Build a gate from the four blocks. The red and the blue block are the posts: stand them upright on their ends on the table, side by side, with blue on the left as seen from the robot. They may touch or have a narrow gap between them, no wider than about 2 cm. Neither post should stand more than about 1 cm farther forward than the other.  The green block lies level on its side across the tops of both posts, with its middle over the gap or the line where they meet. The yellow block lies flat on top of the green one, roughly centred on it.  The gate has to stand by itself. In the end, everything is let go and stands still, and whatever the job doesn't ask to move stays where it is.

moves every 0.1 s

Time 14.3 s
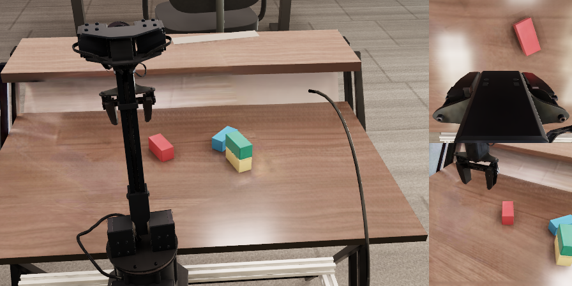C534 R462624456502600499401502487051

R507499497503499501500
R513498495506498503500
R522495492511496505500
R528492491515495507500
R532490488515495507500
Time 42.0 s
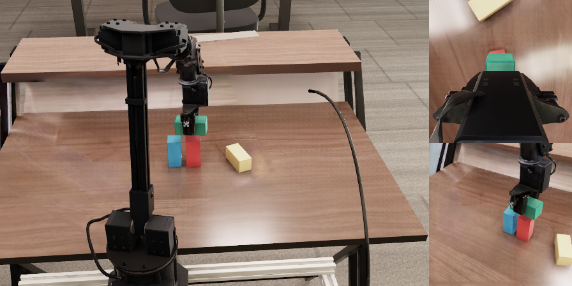C534 R488631458500600499508501600029

R492499500501488498490
R494499500501492499490
R494499501501492499490
R495499500501494499490
R497501500500497500490
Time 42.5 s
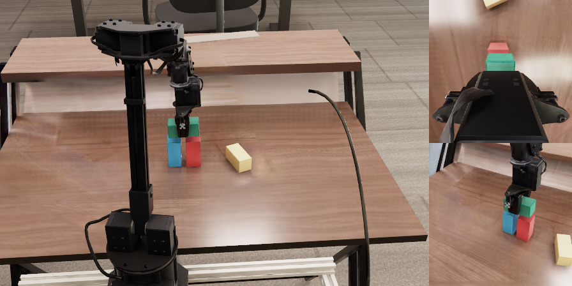C534 R485632457501600499494501600029

R499504500
R499505500500501500490
R499505500
hold
hold
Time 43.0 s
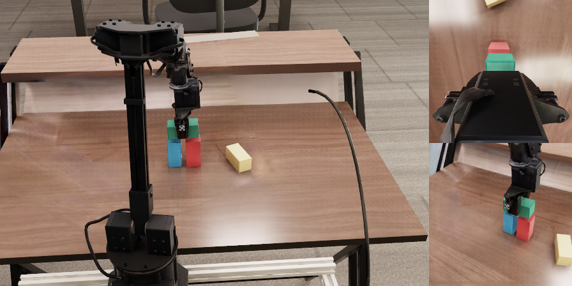C534 R485633457501600500494500600029

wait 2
R500502500
R500505500500500500490
R500505500
R499504500
R499503500499500499490
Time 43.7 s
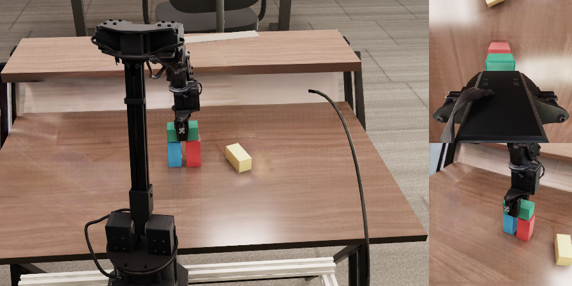C534 R485634458501600501493499600029

R500502500
R500502500500501499519
R501501500500501500519
R501501500499500500515
hold
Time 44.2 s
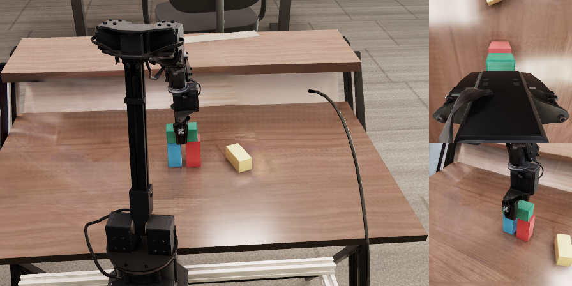C534 R484635458501600501494500600046

hold
hold
hold
R503488500501505501505
R506478501503509501505
R507471501503516503500
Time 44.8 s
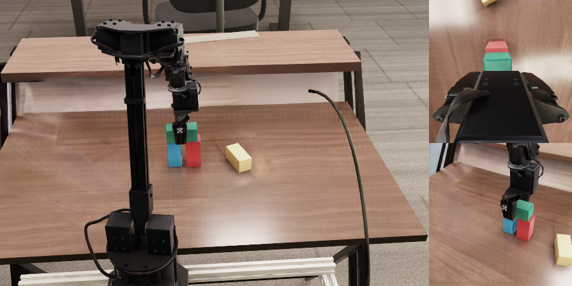C534 R484634457501600499497501600050

R508467502504519504500
R520476500504521504500
R531484499503521504500
R535500499502522505500
R536510501503522505500
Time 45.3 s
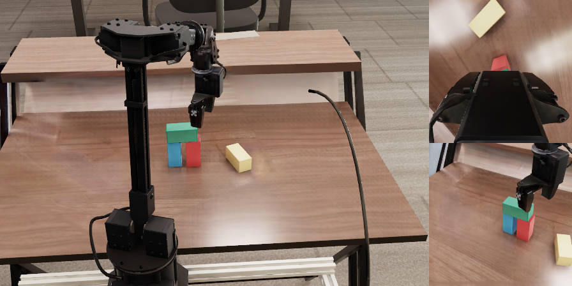C534 R496625457497600505533497594051

R521508500501514503500
R519509500502514503500
R522510501503518504500
R523514498502521504500
R522518495501522505500
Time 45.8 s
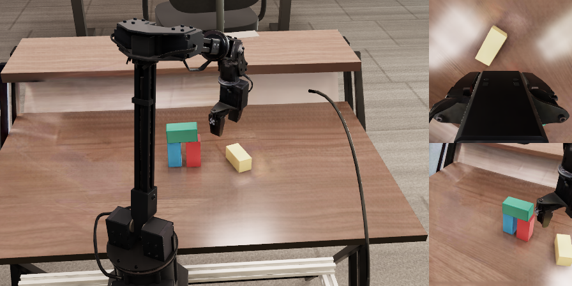C534 R507630457494599509559496581051

R518516497502522505500
R514516498501521505500
R508510499501513503500
R505510499501512503500
R504511500502515503500
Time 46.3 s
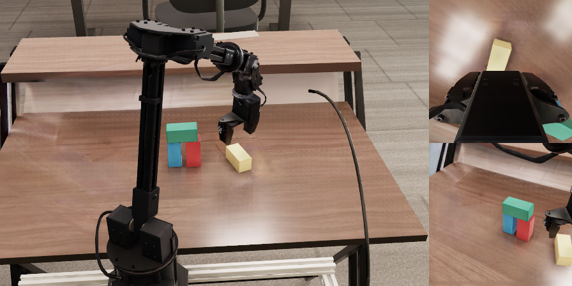C534 R512635458493599514578497562051

R504511499502514503500
R502508500501513503500
R501507500501514504500
R501508501502514504500
R501506500501509502500
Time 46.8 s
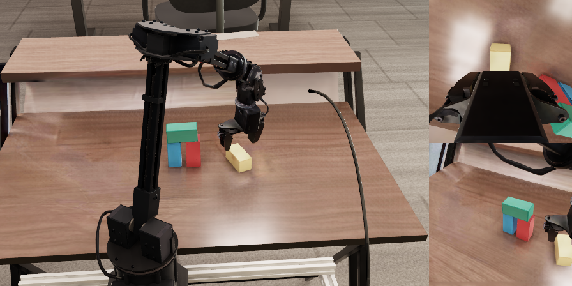C534 R513639458492598517589499545051

R500506499501504501500
R500507500501503501500
R500505500
hold
hold
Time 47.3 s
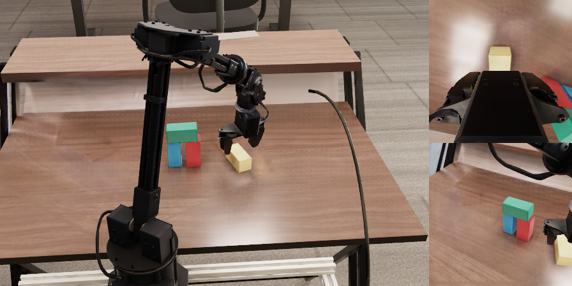C534 R513641458493598517590499543051

hold
hold
hold
hold
hold
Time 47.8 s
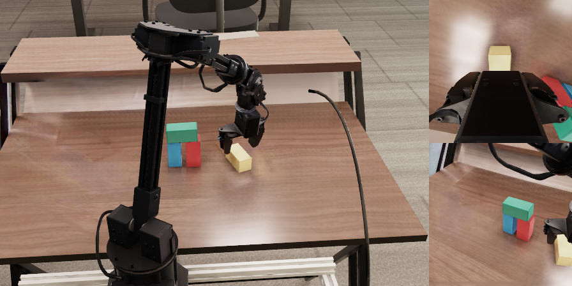C534 R513641458492598518591500542051

hold
R499506501500498500500
R498513501501497500500
R494517502500496500500
R490516504499495500500
R492512504499496500500
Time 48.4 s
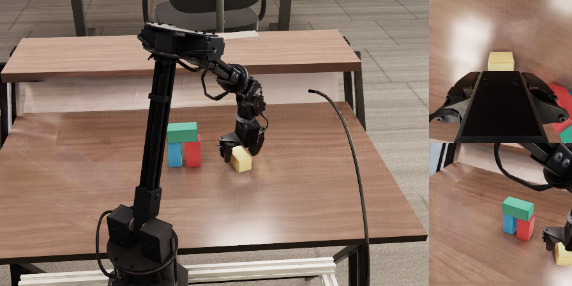C534 R513647459492598518591500541051

R496509502
R496504501500498500460
R497501501500498500460
R497500501501498500464
R497500502501498500474
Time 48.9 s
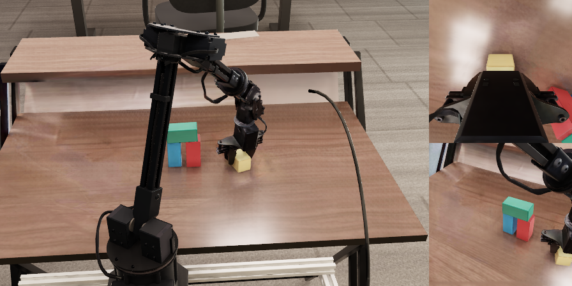C534 R512649459492598518591500541028

R497500501500497500474
R498500501500497500473
R504488499501497499490
R511476498501496498490
R509467498501489498490
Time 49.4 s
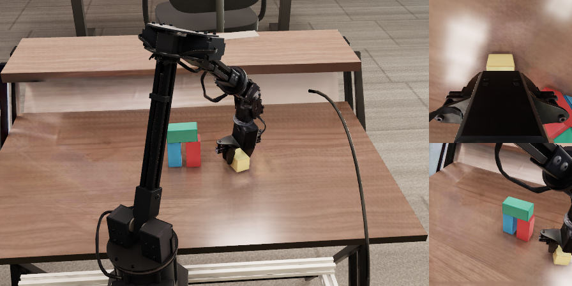C534 R511647458489598516587502548028

R505462498501482498490
R500456499501480497490
R496454499501480497490
R488458500501480497490
R483463500501480497490
